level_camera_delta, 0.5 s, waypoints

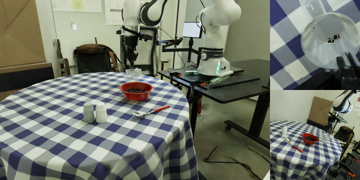R -21 227 956, 0 100 0, 44 0 -90, 6. Camera 347, 0 37 93, 100 0 0

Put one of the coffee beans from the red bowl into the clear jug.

R506539520500500501494
